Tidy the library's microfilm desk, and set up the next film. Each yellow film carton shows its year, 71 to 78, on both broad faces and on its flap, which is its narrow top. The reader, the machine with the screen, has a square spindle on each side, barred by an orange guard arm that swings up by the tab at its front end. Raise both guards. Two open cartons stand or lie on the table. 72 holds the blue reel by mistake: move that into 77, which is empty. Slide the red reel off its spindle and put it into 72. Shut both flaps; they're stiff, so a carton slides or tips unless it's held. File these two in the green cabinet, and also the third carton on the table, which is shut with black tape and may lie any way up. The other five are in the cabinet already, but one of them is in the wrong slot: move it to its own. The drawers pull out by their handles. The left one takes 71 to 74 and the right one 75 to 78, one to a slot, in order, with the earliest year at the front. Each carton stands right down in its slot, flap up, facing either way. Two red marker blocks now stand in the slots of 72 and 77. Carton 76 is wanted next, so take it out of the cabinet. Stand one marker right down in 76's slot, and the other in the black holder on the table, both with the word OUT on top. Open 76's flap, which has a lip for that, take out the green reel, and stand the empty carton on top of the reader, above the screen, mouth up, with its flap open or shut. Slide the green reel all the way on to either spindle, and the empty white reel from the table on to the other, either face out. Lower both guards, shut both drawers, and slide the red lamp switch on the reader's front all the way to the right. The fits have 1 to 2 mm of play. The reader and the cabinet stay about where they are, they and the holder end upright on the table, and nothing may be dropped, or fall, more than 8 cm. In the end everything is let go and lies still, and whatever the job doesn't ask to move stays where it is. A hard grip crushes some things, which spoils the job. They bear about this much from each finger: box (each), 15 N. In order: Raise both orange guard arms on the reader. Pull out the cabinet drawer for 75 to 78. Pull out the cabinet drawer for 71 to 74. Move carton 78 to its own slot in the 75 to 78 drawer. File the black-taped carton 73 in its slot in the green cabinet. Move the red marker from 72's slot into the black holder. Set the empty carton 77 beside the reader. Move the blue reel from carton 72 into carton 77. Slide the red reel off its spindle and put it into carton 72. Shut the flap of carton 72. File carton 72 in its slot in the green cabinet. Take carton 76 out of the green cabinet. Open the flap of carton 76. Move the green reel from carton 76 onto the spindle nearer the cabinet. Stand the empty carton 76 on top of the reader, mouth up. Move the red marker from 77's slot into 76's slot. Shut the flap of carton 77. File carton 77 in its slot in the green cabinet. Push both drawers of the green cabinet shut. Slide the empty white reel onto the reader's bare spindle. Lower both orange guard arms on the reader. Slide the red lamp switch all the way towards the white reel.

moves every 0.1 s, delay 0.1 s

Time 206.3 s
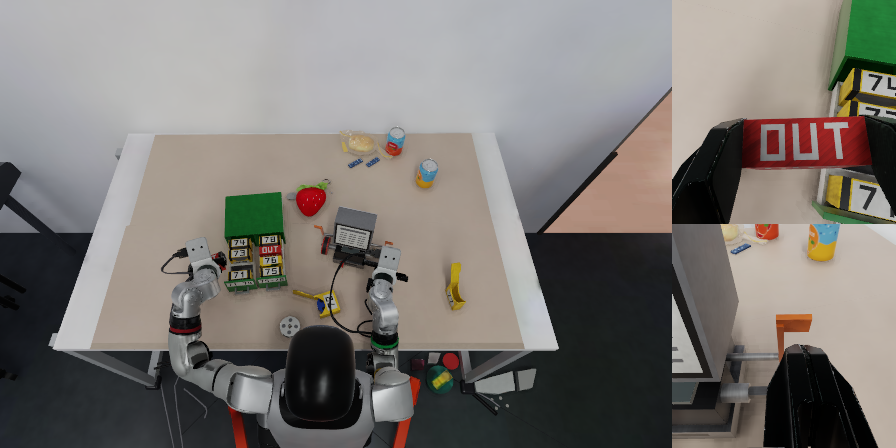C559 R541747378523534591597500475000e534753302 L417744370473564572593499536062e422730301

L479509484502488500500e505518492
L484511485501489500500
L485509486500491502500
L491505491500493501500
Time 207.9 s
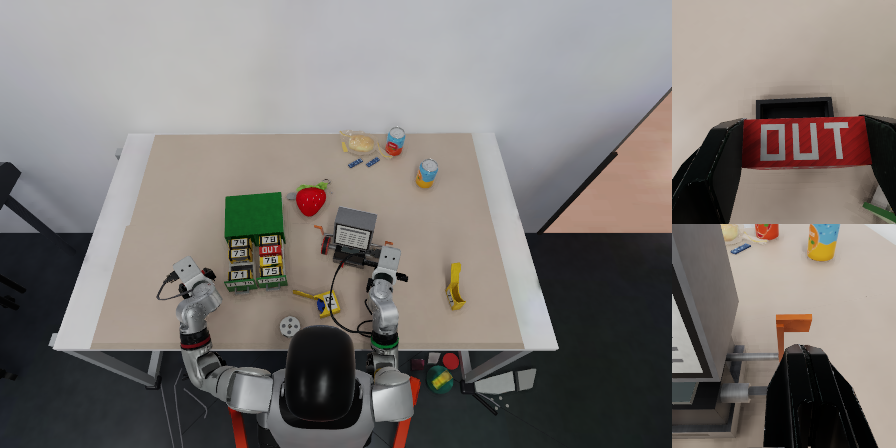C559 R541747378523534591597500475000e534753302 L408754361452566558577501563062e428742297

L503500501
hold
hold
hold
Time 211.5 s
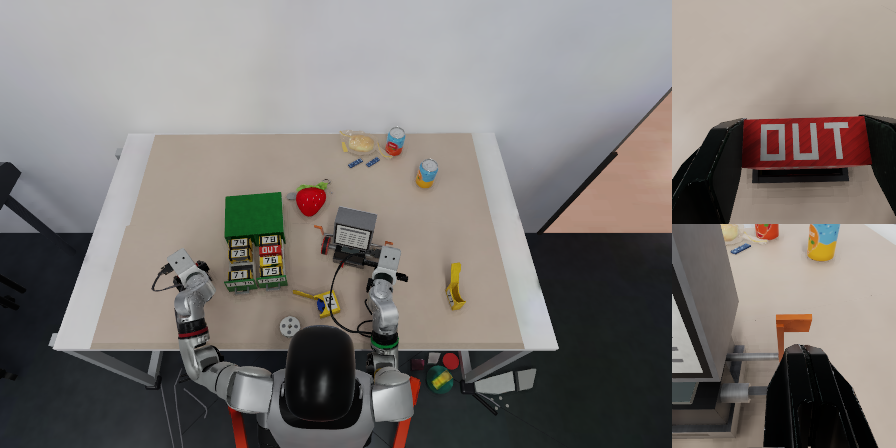C559 R541747378523534591597500475000e534753302 L401758368451565558576501564062e427738301

L502505499
L502505499
L502505499
L502505499
L501503499
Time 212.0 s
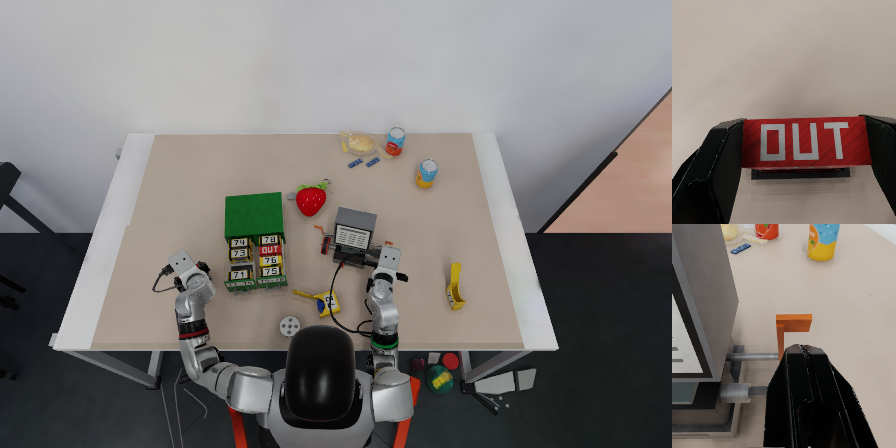C559 R541747378523534591597500475000e534753302 L401759368451566557576501564062e427738300

hold
hold
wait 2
R509500491502498500500 L500504500
R518501482504496499500 L500507501
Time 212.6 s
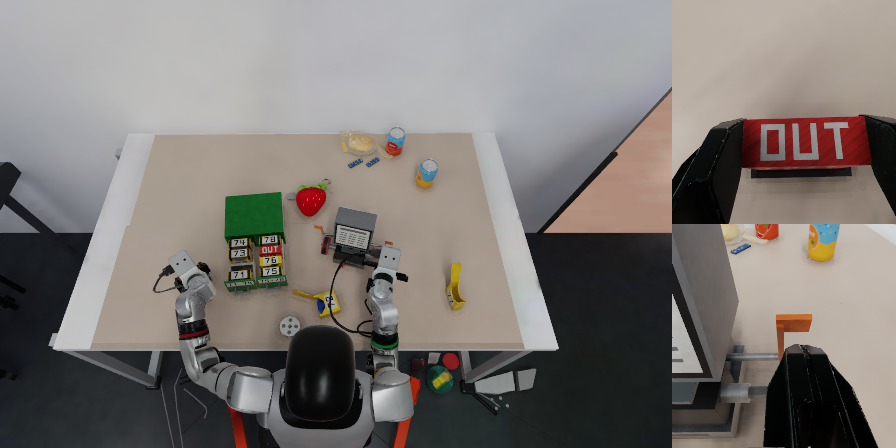C559 R541747378523534591597500475000e535753301 L401760368451566557577501564062e427739300

R525500475505493499500 L499506501500500501514
R527497474506492500500 L499503500500499500511
R527496473506492501500 L499502499499499500506
R527497473505493501512 L500498499
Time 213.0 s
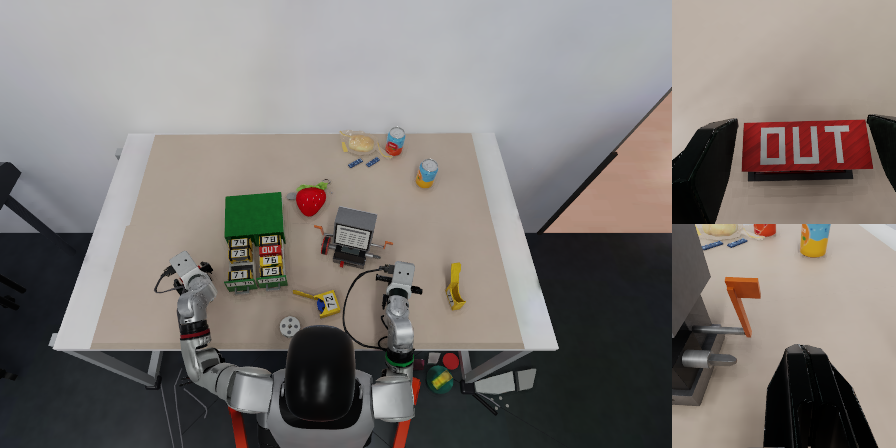C559 R550749369517531594598499483000e543756291 L401761368451565558577501564073e427739300

R529497473505493501512 L500493500
R531498473505493501508 L500489500
R522496482504496501500 L500491501
R523497483504496501513 L499490500
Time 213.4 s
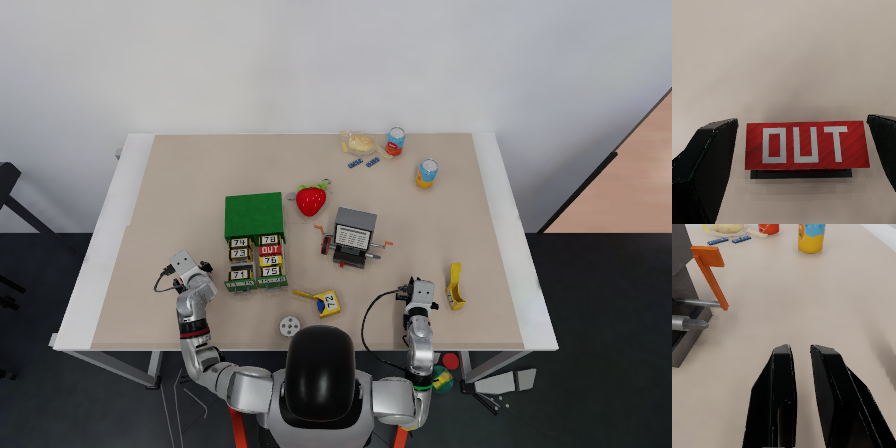C559 R559750359508528596600500492012e550755277 L401760368450566556576502565073e427739301

R528501480502495500513 L500489501
R536506474501495500507 L500487501
R526501482502497500500 L500490501
R524501485502498500516 L500494500
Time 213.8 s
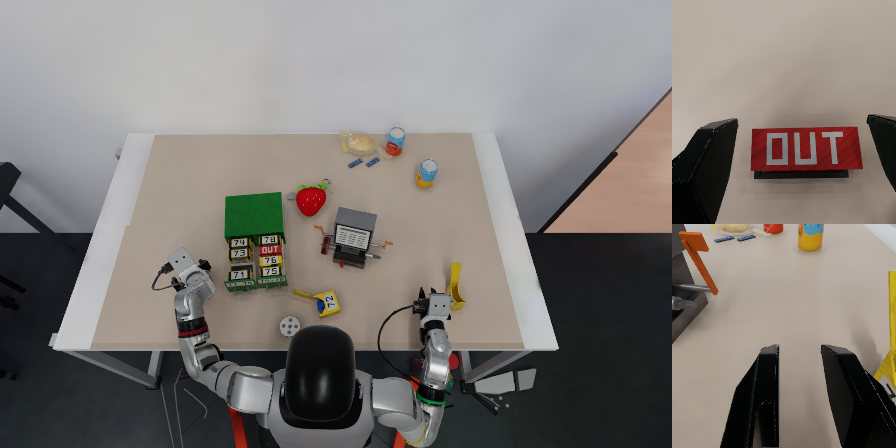C559 R566752352501526597600502499024e554752268 L401757368450566556576502565073e427737302

R525503484501497500516 L500497500
R531508480500496500508 L500496501
R532507480500496500500 L500497501
R532509482500496499500 L500497501
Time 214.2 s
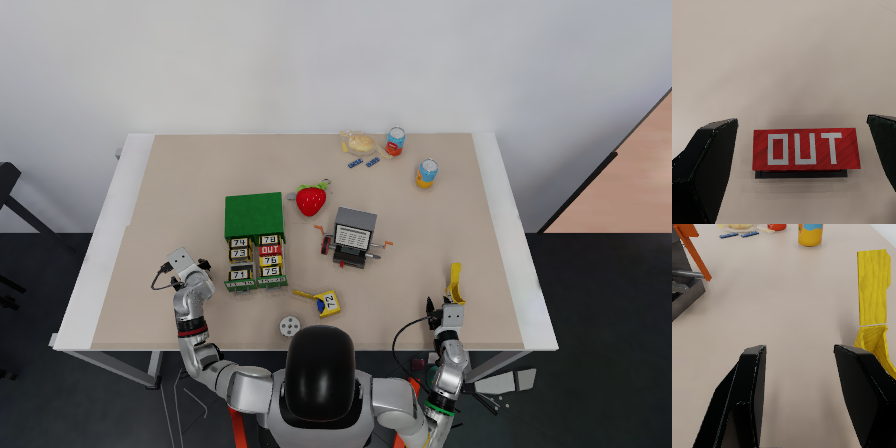C559 R573754346494525597600503505039e555750263 L401756368450566557576502565073e427737302

R532510484500497499500
R531512485499497498500
R529511486499498498500
R524508488
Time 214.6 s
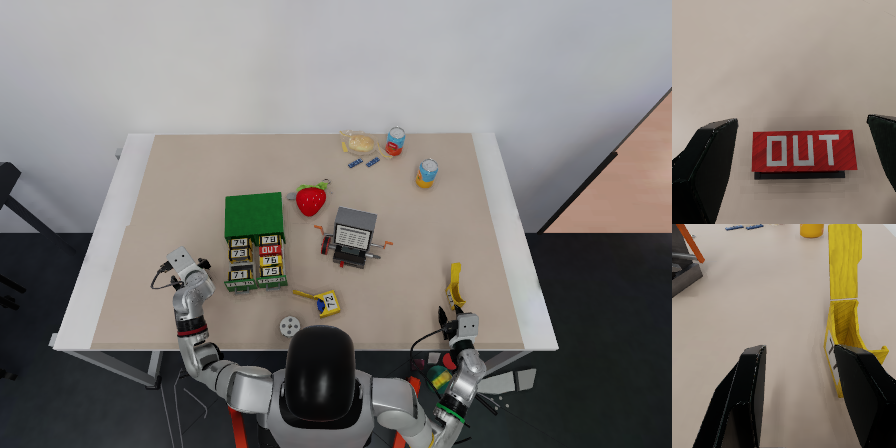C559 R580758342487526596599504512039e558748262 L401756368451566557576502564073e427737302

R521507491500500498500
R519505494
R518505495500500497500
R514503495
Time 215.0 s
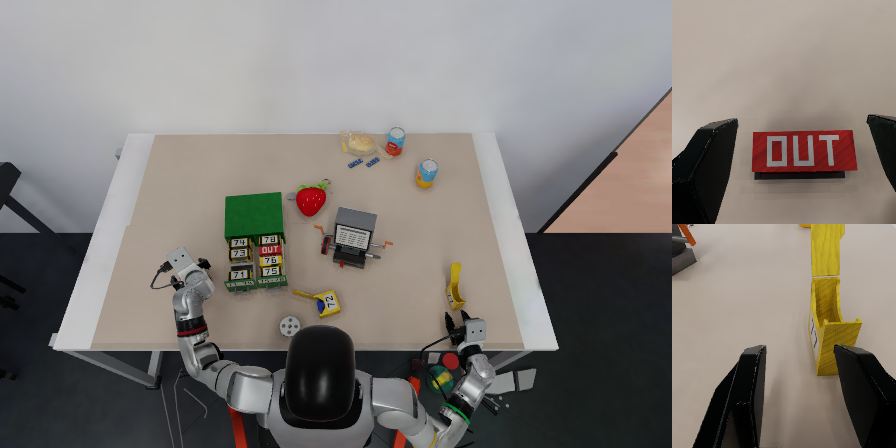C559 R585762340485526595599503515039e559747263 L401756368451566557576502565073e427737302

R512502496
R512502496499500498500
R513502496
R513504496
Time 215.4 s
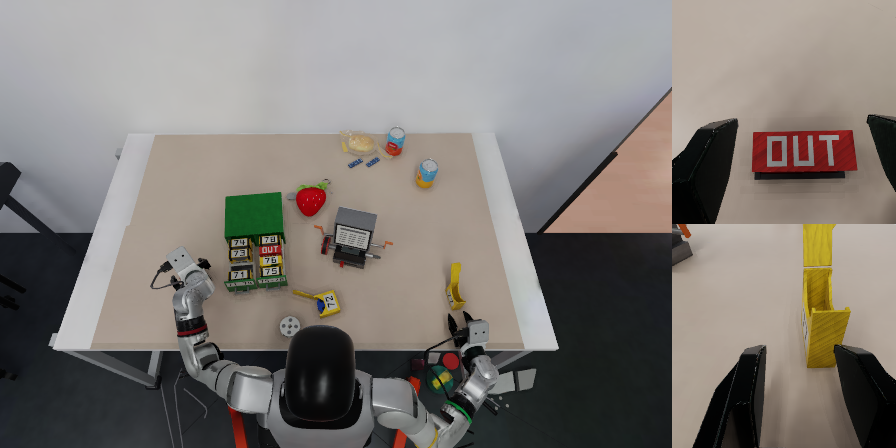C559 R587764339483527595599503516039e560747264 L401756368451566557576502565073e427737302

R511503496
R510501496
R508498496
R507497497
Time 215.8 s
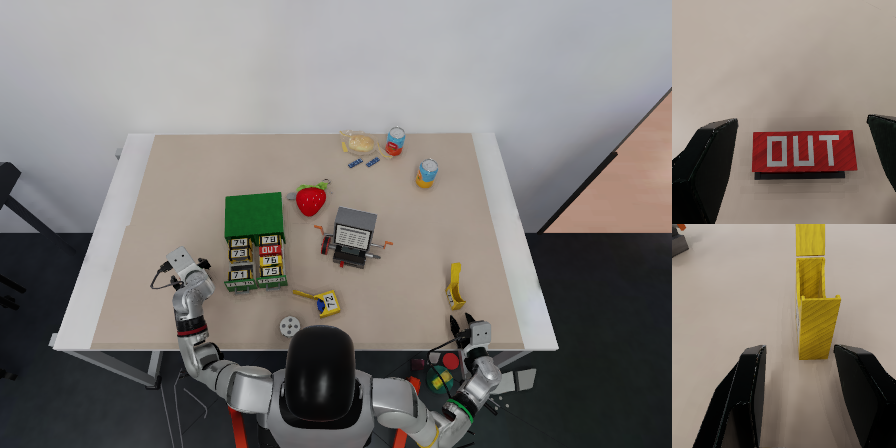C559 R588765339483527595599503517039e561747266 L401756368451566557576502565073e427737302

R506497497
R506497497
R506497497
R506497497
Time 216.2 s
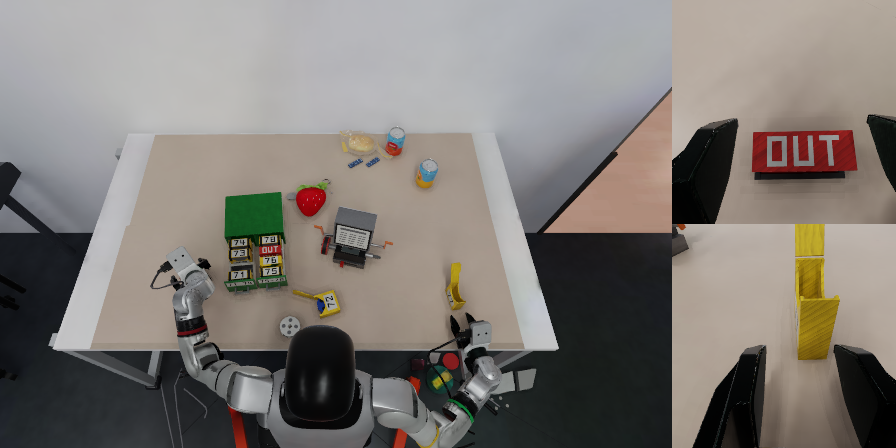C559 R589765339483527595599502517039e561747266 L401756368451566557576502565073e427737302

R505498498
R503499499
hold
hold
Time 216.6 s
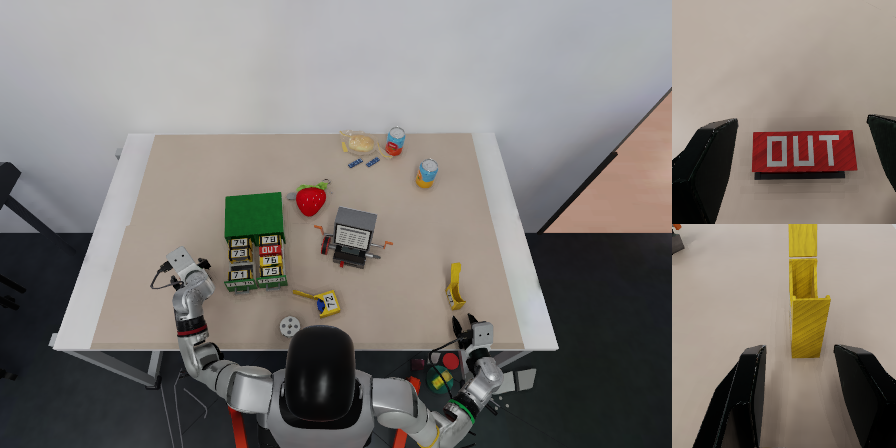C559 R590765338484528595599502516039e562746266 L401756368451566557576502565073e427737302

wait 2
R501503507500499500500
R502507514
R500510519
R498513519499498500500
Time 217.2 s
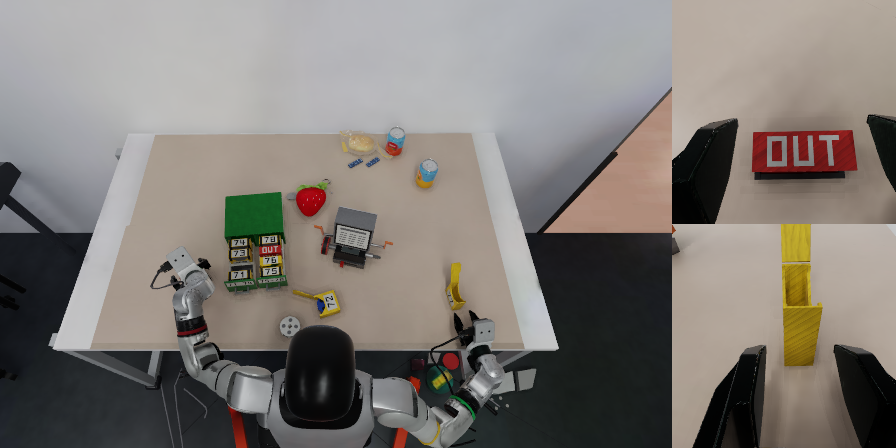C559 R591765341484526595599501516039e562746268 L401756368451566557576502565073e427737302

R498510513
R497508512
R495506512
R494504514
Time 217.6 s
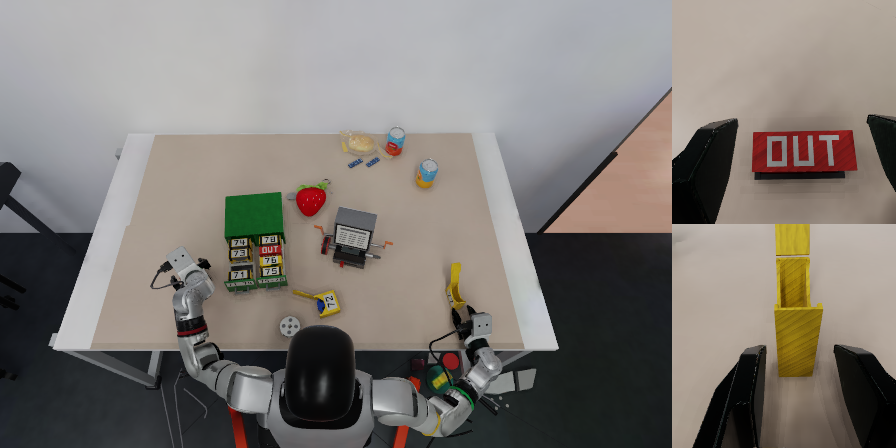C559 R591768346483527595599502517039e563747274 L401756368451566557576502565073e427737302

R496504509
R496503508
R496503509
R495502510
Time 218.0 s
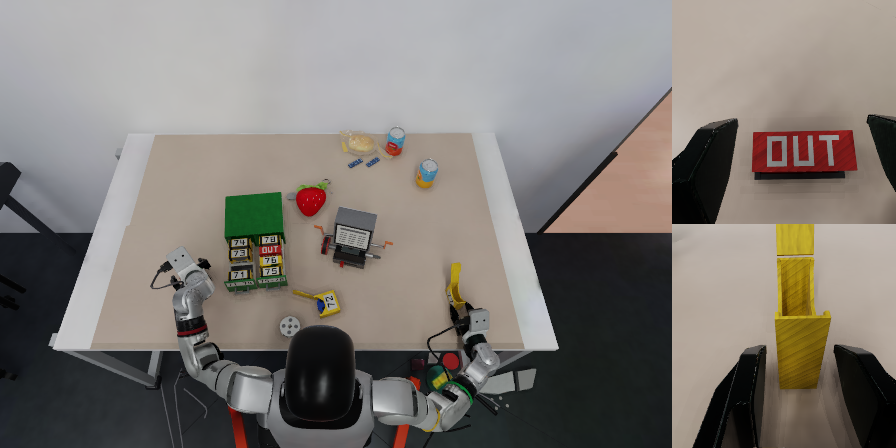C559 R590769348483527595599502517039e563747276 L401756368451566557576502565073e427737302

R495503510
R495502510
R496502508
R496501505
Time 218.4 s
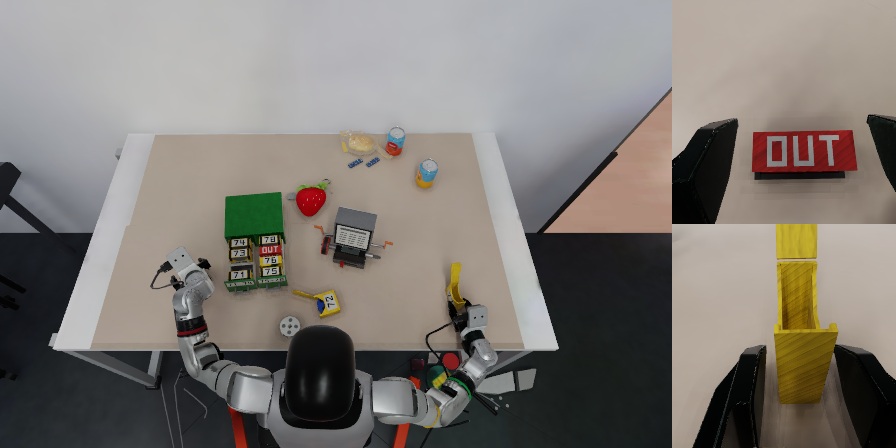C559 R590770351483527595599502517039e563747278 L401756368451566557576502565073e427737302

R497500504500499499495
R496499504500499499495
R496500504500499499494
R496499504500498499494
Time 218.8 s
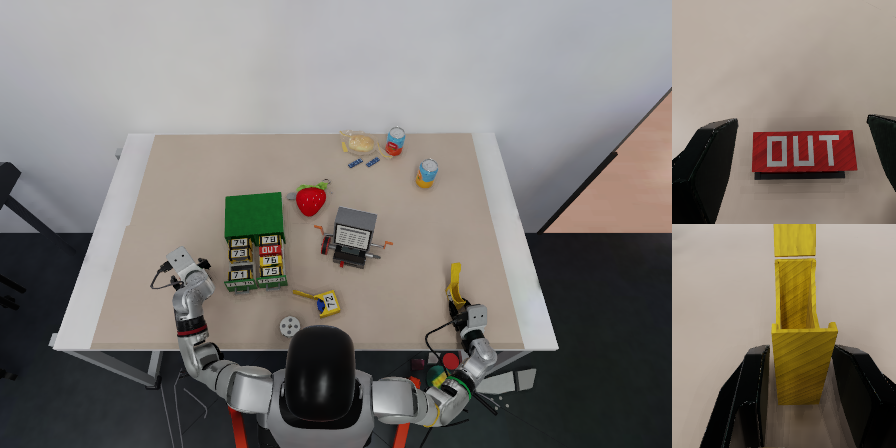C559 R590770351484527595599502517035e563747279 L401756368451566557576502565073e427737302

R497500502500499500494
R498500501500499500494
R499500501500500500494
R499500500500500500494
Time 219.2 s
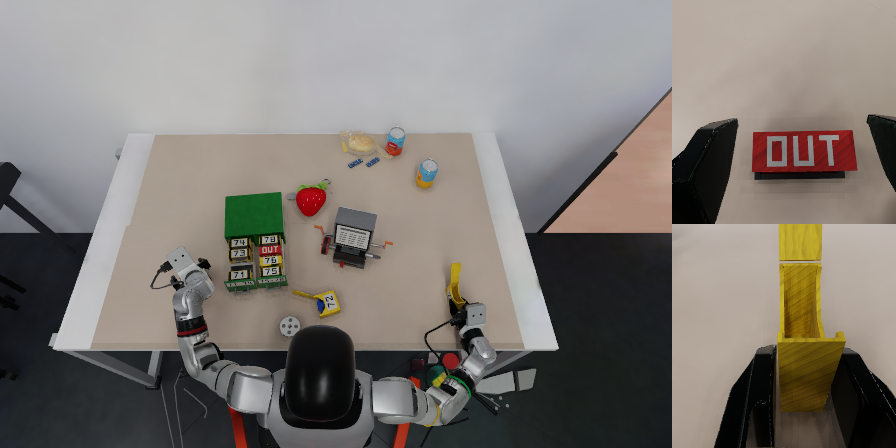C559 R589770352483528595598501518026e563747279 L401756368451566557576502565073e427737302

R499500500500500500495
hold
hold
hold
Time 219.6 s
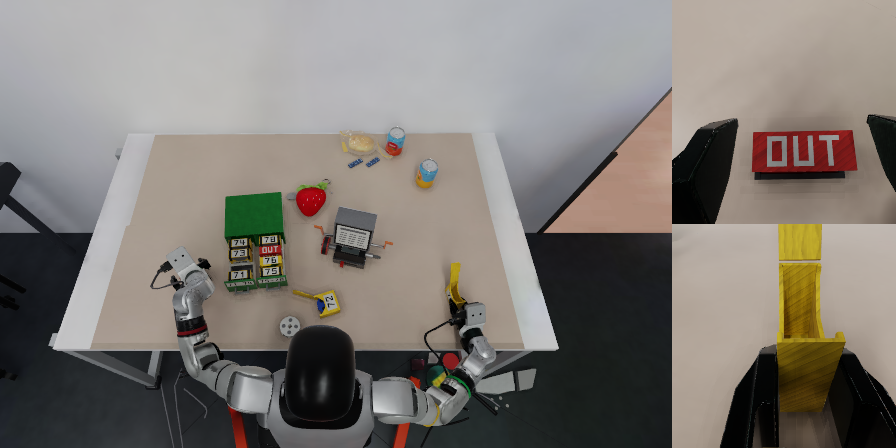C559 R589770352482527595598501518024e563747279 L401756368451566557576502565073e427737302

R500501500500500500507
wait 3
R499490499
R498478499500501500500
R487469494500507499500
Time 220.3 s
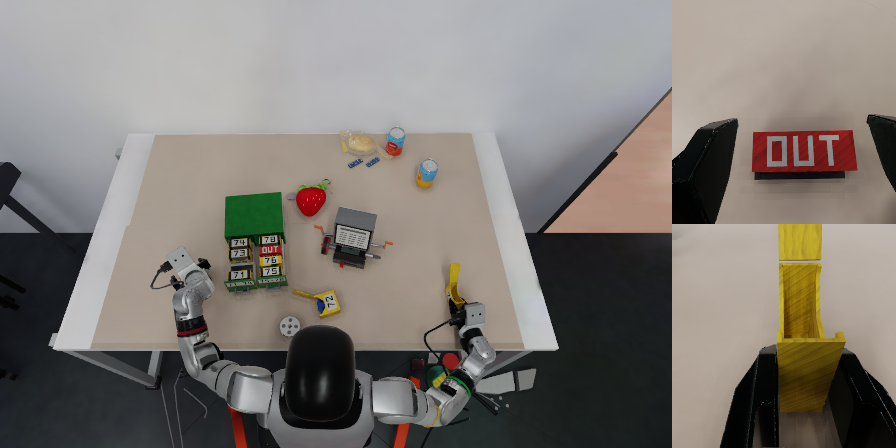C559 R589769352483529594598501518024e563747277 L401756368451566557576502565073e427737302

R479464491501512498500
R463460487503517496500
R455457487503520495500
R455462488503519495500
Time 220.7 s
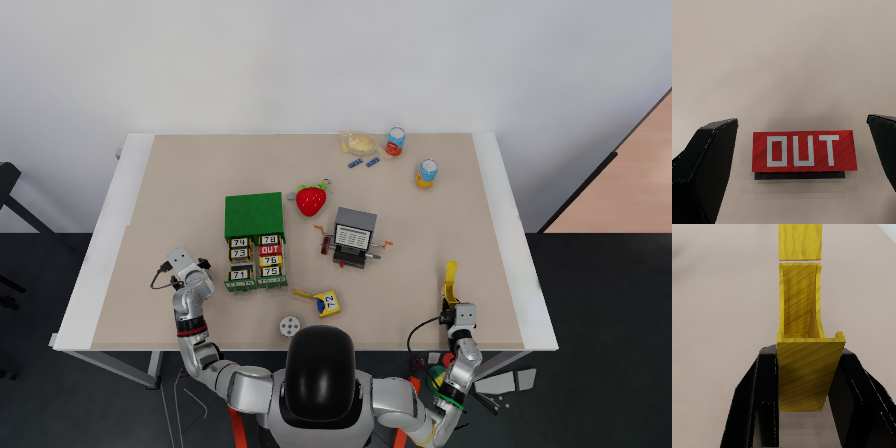C559 R580759348499529596600499501024e557750267 L401756368451566557576502565073e427737302

R459470491502516496500
R461480493501515497500
R474488495500509498500
R473494499501510498500
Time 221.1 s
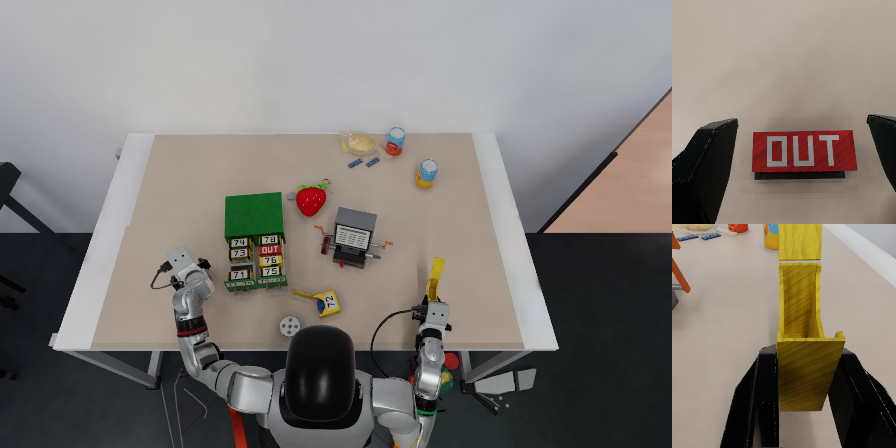C559 R566749346519526595598496481024e548754265 L401756368451566557576502565073e427737302

R469499502501513499500
R460498504502514499500
R457503508502512500500
R456509512503511503500
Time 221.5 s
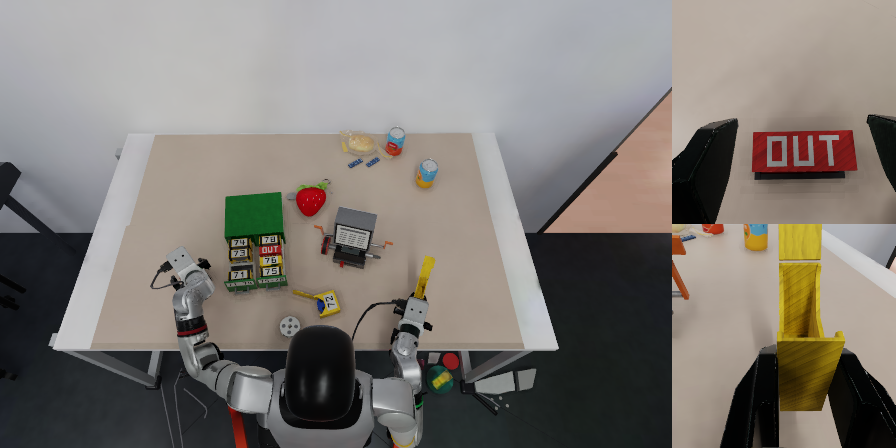C559 R557749348536525590593492464024e544756269 L401756368451566557576502565073e427737302

R461517515501514503500
R475513510500509500500
R478516511500508500500
R488511507500505500500e492501507 Le500500499
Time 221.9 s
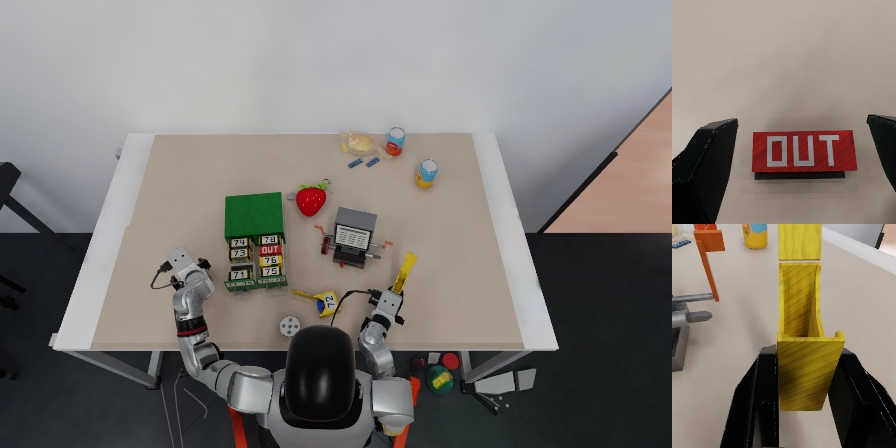C559 R546753352548525584587496452024e537759276 L401756368451566557576502565073e427737302

R490506505e498500507 Le500500499
R489508507500503501500
R488508507e496500508 Le500501499
R490505505e500500507 Le500501499
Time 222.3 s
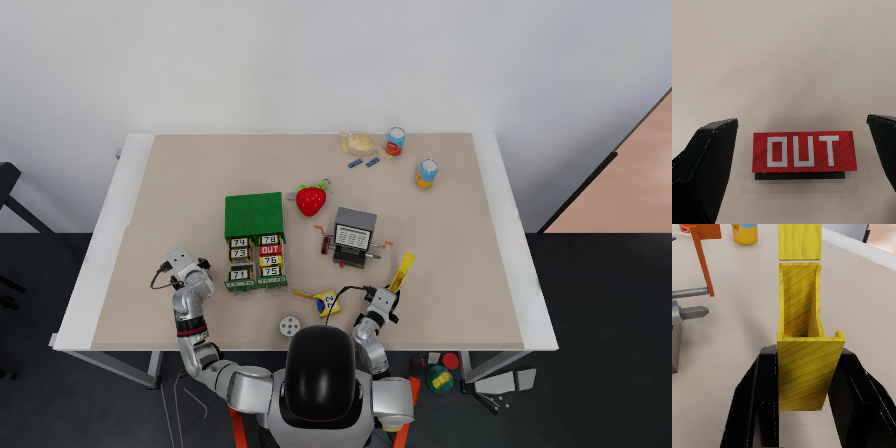C559 R544757355553525581584496446024e536759278 L401756368451566557576501565073e427737302

R490506506501502500500
R489505506e497500507 Le500501499
R487509507500502501500
R490504505501502501500
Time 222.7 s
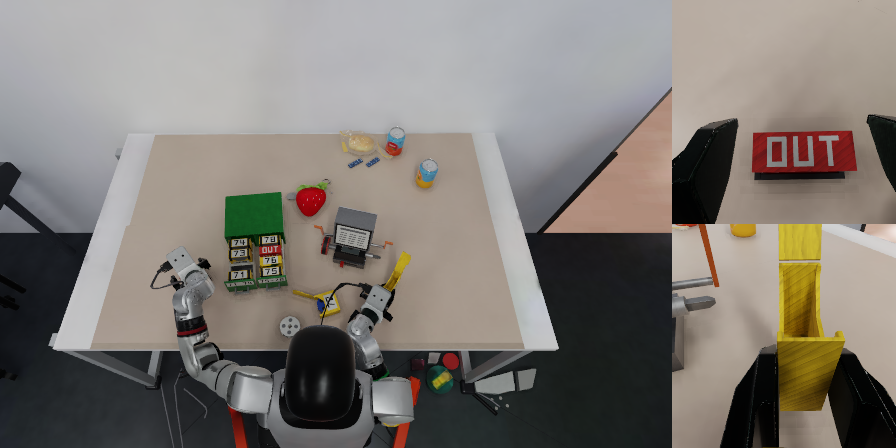C559 R542760357556526579582496443024e535759281 L401756368451566557576502565073e427737302

R491503504e497500506 Le500501499
R492503505501501500500
R491502505e499499507 Le500501499
R491505505500501501500
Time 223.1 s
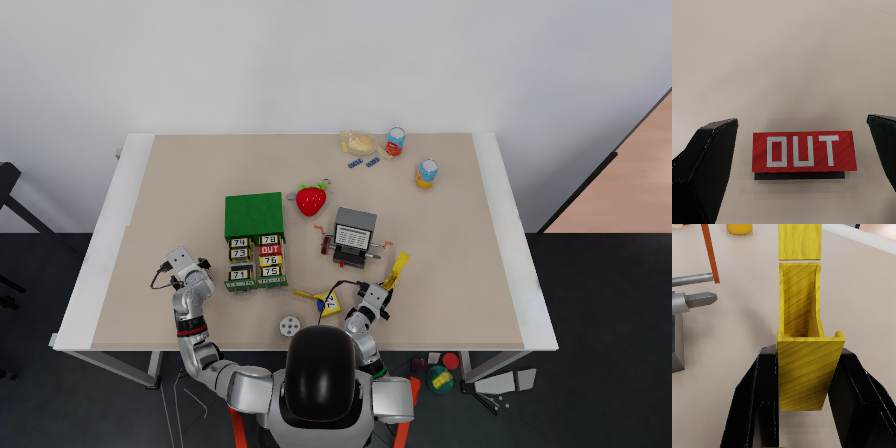C559 R541762358558526577580496441024e534759283 L401756368451566557576502565073e427737302

R490504506
R492503504e497499506 Le500501499
R492502504501501501500
R491502505
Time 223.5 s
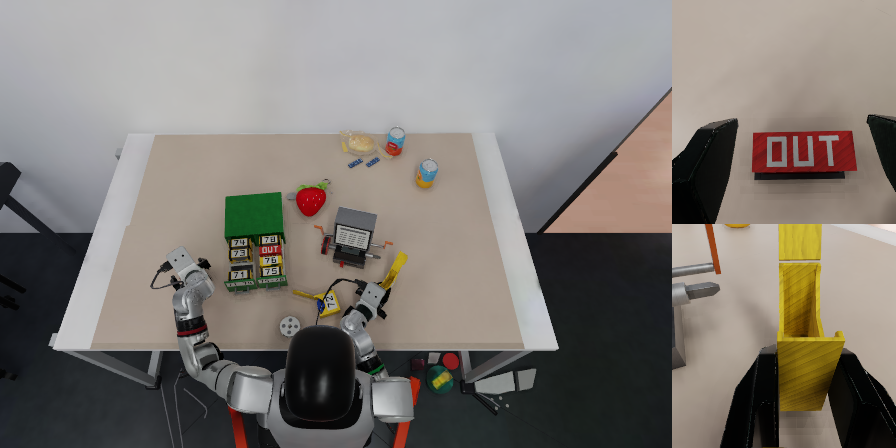C559 R540764359560527576579496439024e533759285 L401756368451566557576502565073e427737302

R491501504e498499507 Le500501499
R492501504501500501500
R490502505501500501500
R492502504e498499506 Le500501499
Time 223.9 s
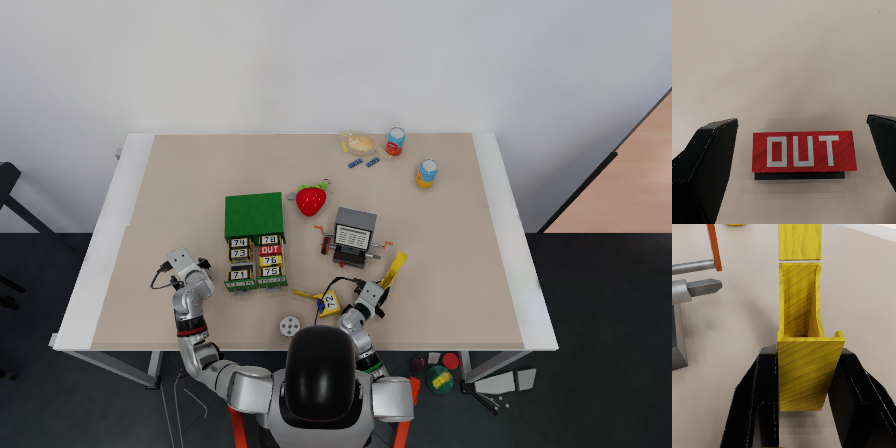C559 R540765360561527574578497437024e533758286 L401756368451566557576502565073e427737302

R492501504501500501500
R492499503
R493498502
R493497502
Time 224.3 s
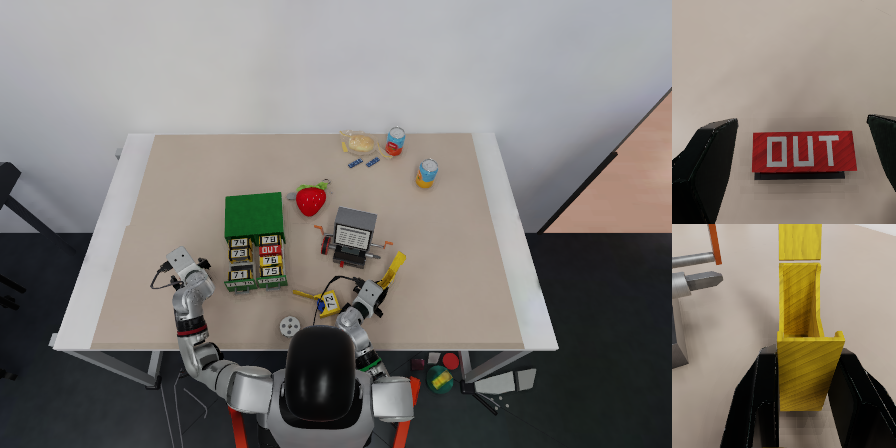C559 R539767361562528573577497436024e533758288 L401756368451566557576502565073e427737302

R493497502
R493497502
R493496502
R495497501
R497498501
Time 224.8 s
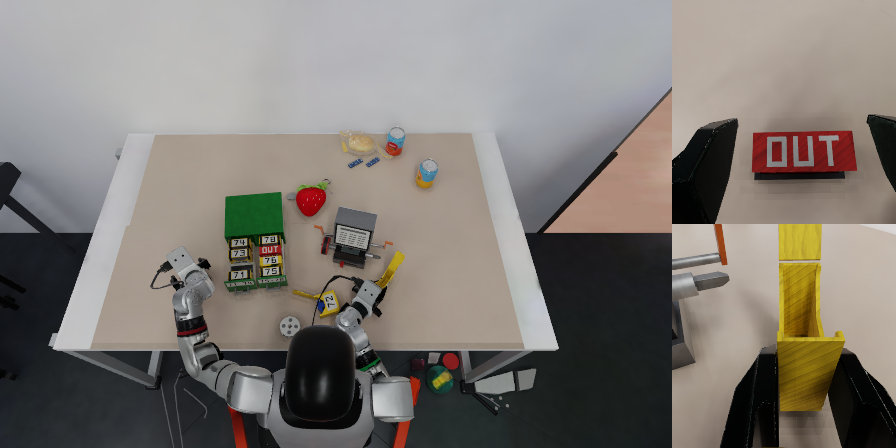C559 R538766361561528574577498437024e533758288 L401756368451566557576502565073e427737302

R498498501
hold
hold
hold
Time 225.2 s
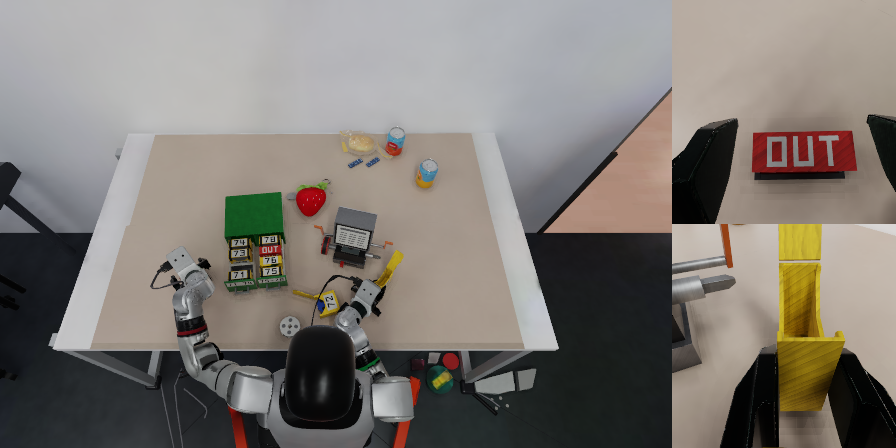C559 R537766362561527574578498437024e532758288 L401756368451566557576502565073e427737302

hold
R500503499
R500506499
R500506499
R500508499
R500509499
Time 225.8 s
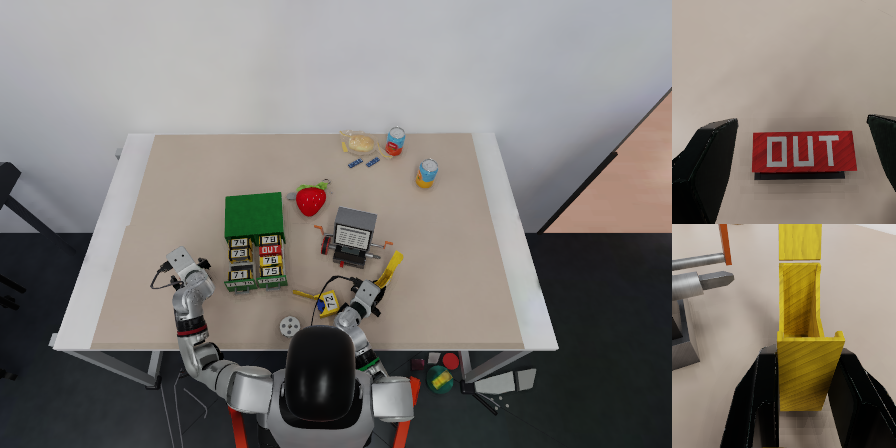C559 R537767362561527574577498437024e532758288 L401756368451566557576502565073e427737302

R501509499
R501506499e502500500 Le500500499
R500506499
R500507499
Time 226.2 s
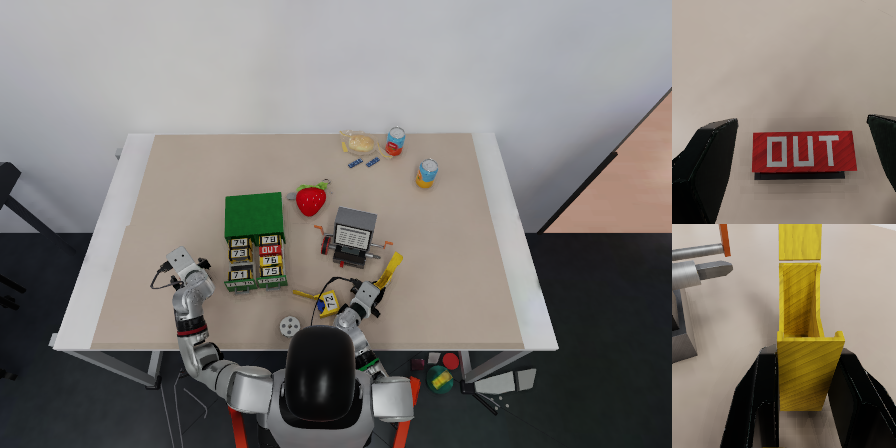C559 R537769362561527575578498437024e532758288 L401756368451566557576502565073e427737302

R501507499
R501505499
R501504499
R500504499
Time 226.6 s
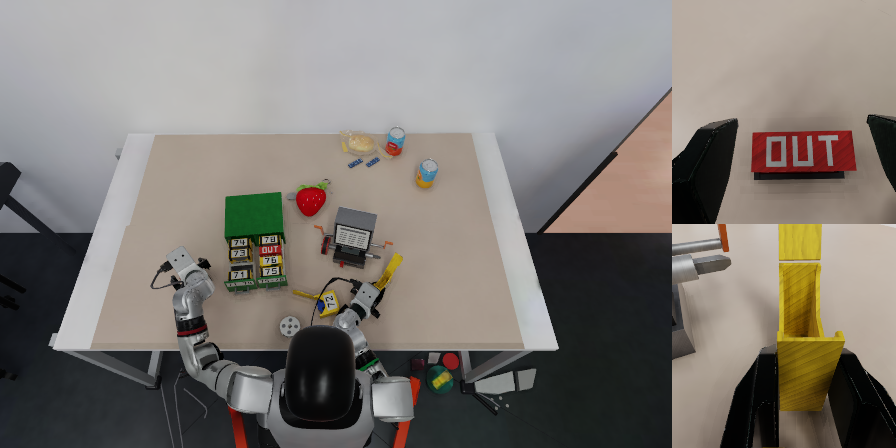C559 R537770362561526574577499437024e533758288 L401756368451566557576501565073e427737302

R500504499
R501504499
R500500500500500500500
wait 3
R500500500500500500518
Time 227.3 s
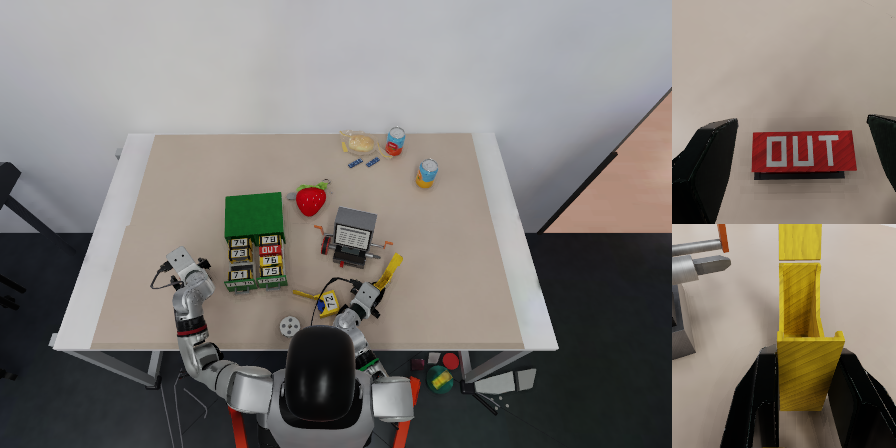C559 R537770362561526574577499437024e533758288 L401756368451566557576502565073e427737302

R500500500500500500518
R500500500500500500511
hold
hold
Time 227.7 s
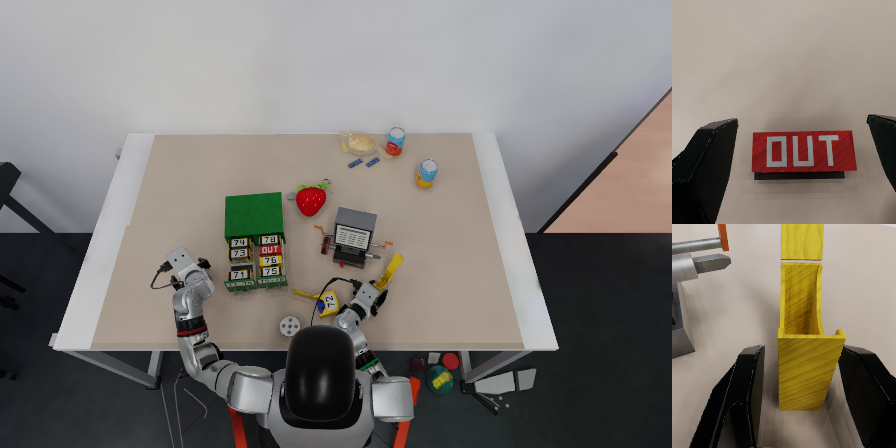C559 R537770362561526574577499437041e533758288 L401756368451566557576502565073e427737302

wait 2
Re503500502 Le500500499
R493497491
R493497491e502501497 Le500501499
R488493484
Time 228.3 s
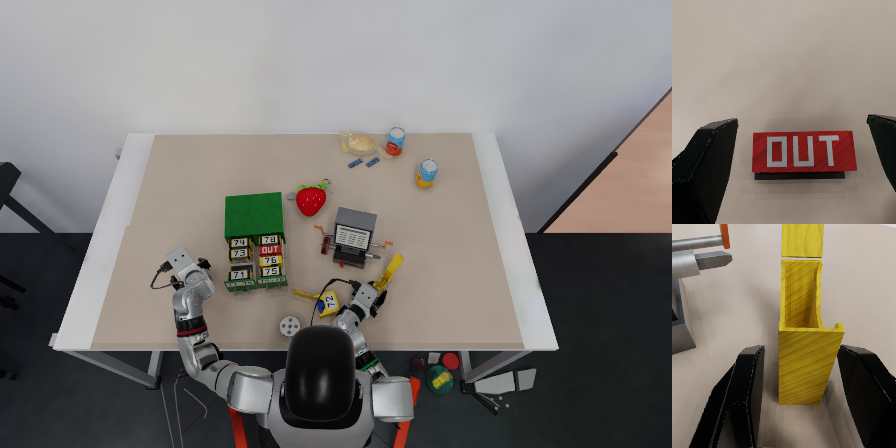C559 R536770360561527574578498437041e533758287 L401756368451566557576502565073e427737302

R487490482500498500500
R485487478499495499500
R492481488499488496500
R499479497497482494500
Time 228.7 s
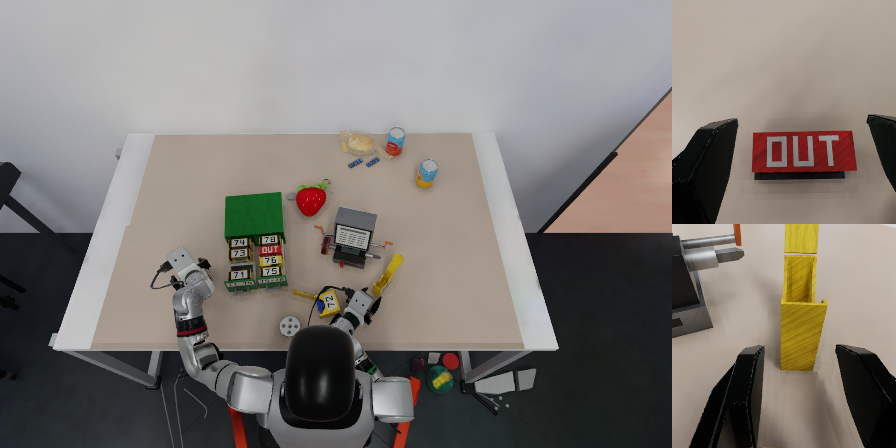C559 R532767355558527577580497440041e534758284 L401756368451566557576502565073e427737302

R502480502496478494500
R501482502495477495500
R503483502495478495500
R503484501494479495500e525492501
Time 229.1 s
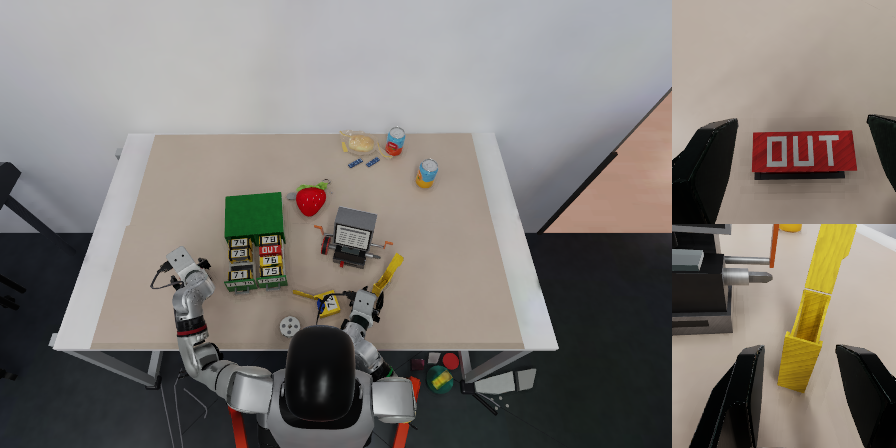C559 R532760355539527588592488463041e544757283 L401756368451566557576502564073e427737302

R502485501495479495500e525490502
R503484500495479494500
R503486500496479493500
R502486500496479494500
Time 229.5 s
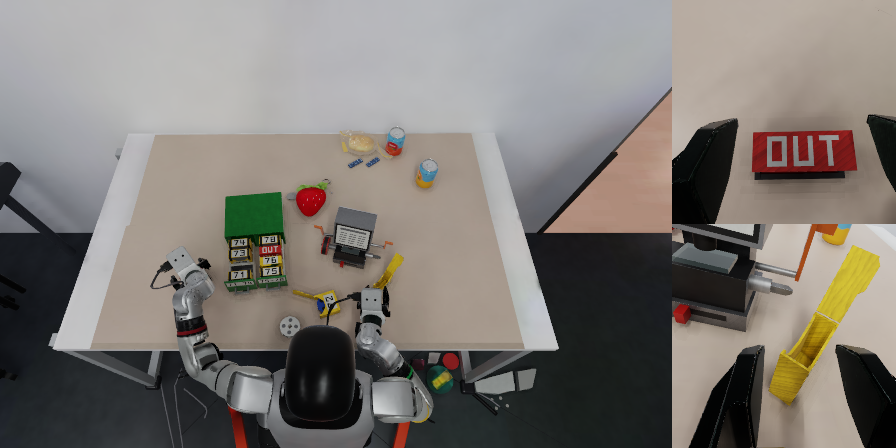C559 R532755355516531594597479490041e554753283 L401756368451566557576502564073e427737302

R501487499496479493500
R501487499496479493500
R500489498497480493506
R500490498497480493506
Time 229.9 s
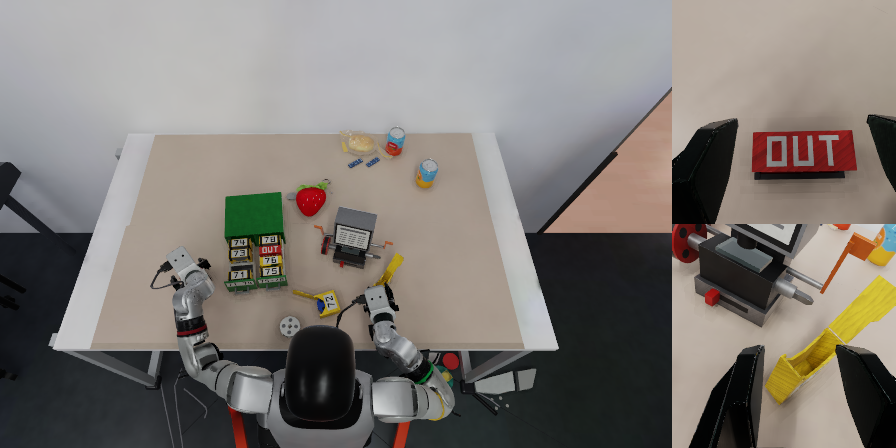C559 R532752355493538592594471519042e564745284 L401756368451566557576502564073e427737302

R499491498498480493507e526465499
R499493497497481492500e523464499
R497496497497481492506
R496498497496481492500
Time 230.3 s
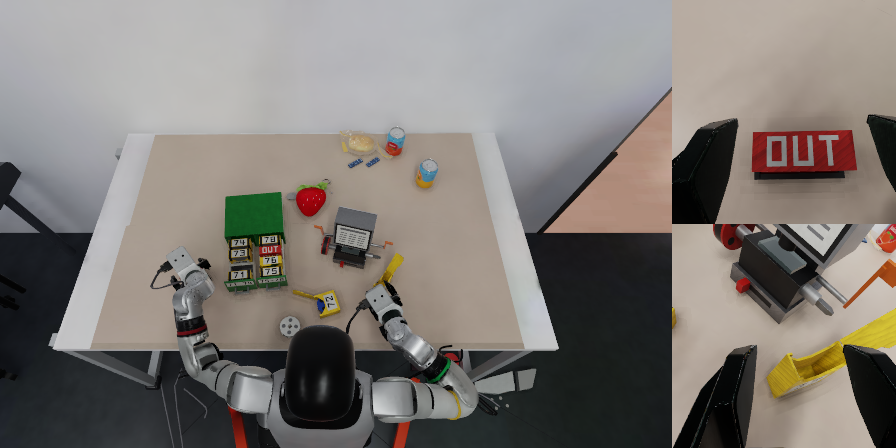C559 R530751353473544586582463544051e573734284 L401756368451566557576501564073e427737302

R496497498498481491509
R496499498498482490508
R494502497497482489508
R493504497497482489505
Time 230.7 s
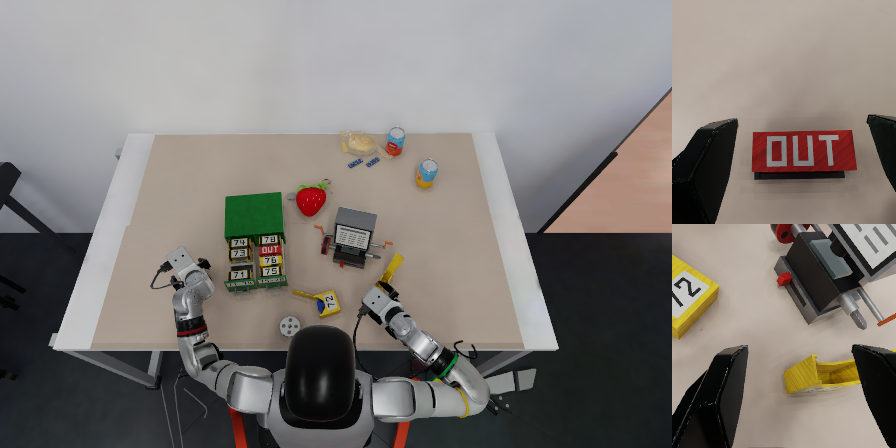C559 R527752350458553573564460566061e576726285 L401756368451566557576501564073e427737302

R493506497496482488510
R492508497495483488508
R492510497494483488507
R492513497492484488500
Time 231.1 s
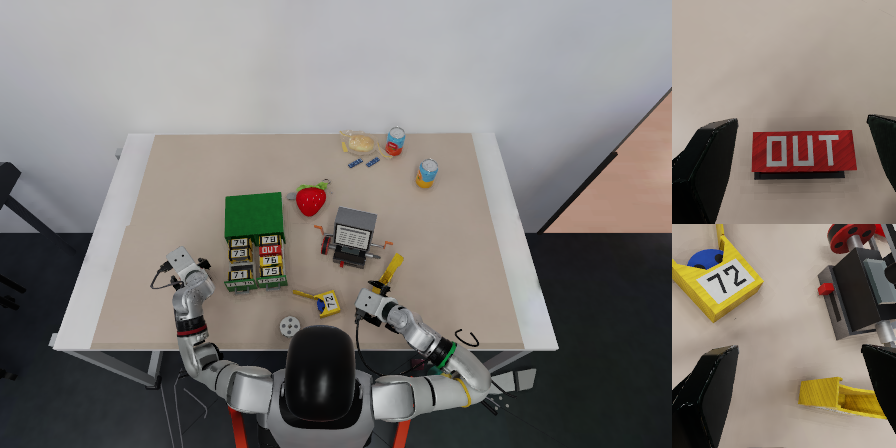C559 R521754348448563558540458582072e576722290 L401756368451566557576501564073e427737302

R491514499491484488508
R490513500490485488507
R491513502489485489500
R491511503489486490500
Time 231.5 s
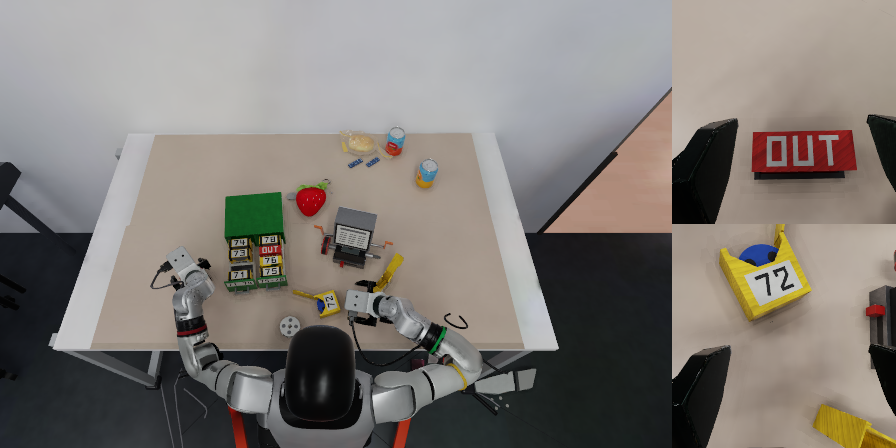C559 R515759346445576536514466593080e572722300 L401756368451566557576501564073e427737302

R492509506488486491500
R491506508488486492500
R497503509493492495500
R498500510493493496500
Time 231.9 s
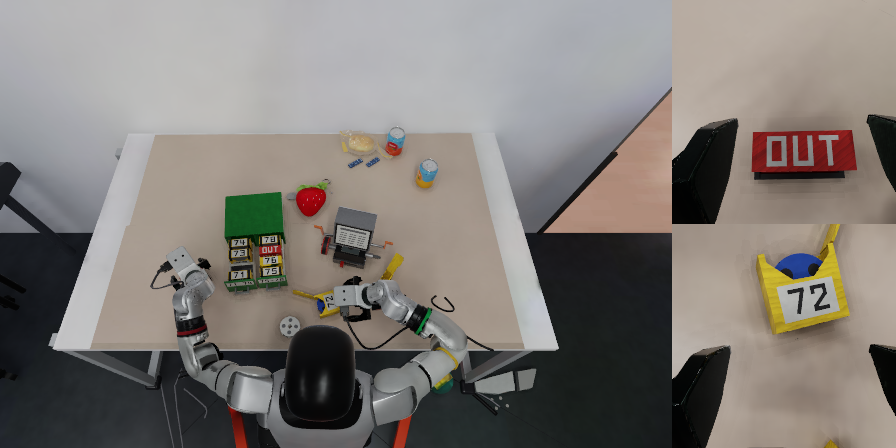C559 R510763345448585512491481598080e566722310 L401756368451566557576501564073e427737302

R496497510493493497500
R493495513494492498500
R498496511496497499500
R499494511497497500500
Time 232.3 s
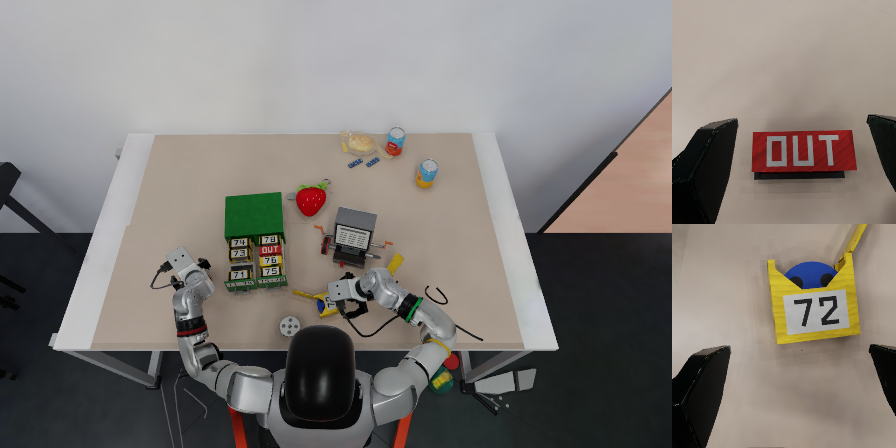C559 R507764346451587497479492597080e561721315 L401756368451566557576501564073e427737302

R497492512497496500500
R494491513496494500500
R495492513495495500500
R498492512497498501500
